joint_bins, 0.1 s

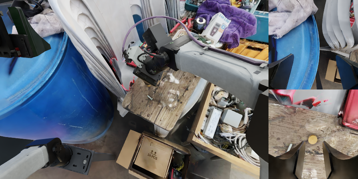R joints 42 128 101 -36 -18 -34, 357 55 49, 11 53 -84, 98 -18 2, 35. L joints 17 59 75 -52 13 9, 276 364 305, 82 1 -57, 2 -100 0, 87. Camera 62 0 558, 42 18 -89, 20 -97 -10

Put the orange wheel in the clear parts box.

128 130 129 128 128 128 103 128 128 128 128 128 128 255
